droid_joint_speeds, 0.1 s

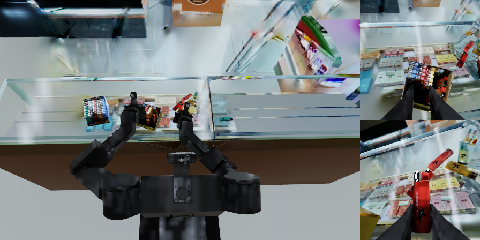R joints -28 3 46 -85 -34 -49 31, 545 -16 59, 85 13 -51, -3 -96 -28, 22. L joints 36 -39 -44 112 44 42 -60, 506 205 179, 76 -15 -63, -13 -99 7, 21. Camera -146 20 1181, 49 -2 -87, -3 -100 1

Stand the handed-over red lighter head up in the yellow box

[0.19, 0.27, -0.17, -0.21, -0.38, 0.82, -0.46, 0.89, 0.00, 0.00, 0.00, 0.00, 0.00, 0.00, 0.00, 0.78]
